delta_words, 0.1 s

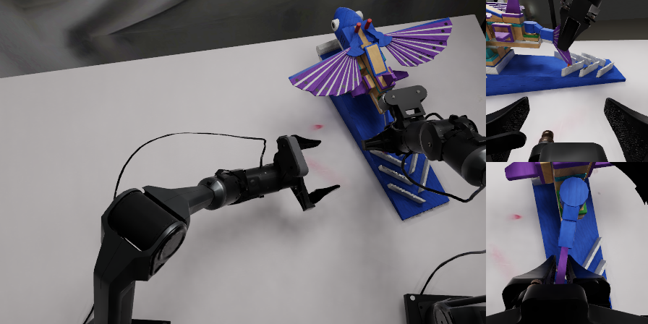R 236 734 381, -10 87 48, 98 2 17, 13. L 96 763 333, 88 34 32, 30 11 -95, 99. Camera 843, -9 91 41, 99 10 0

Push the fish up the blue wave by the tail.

R right 13 down 1 near 2 ccw 5 tipright 1 close 1 L right 0 tipaway 0 open 1
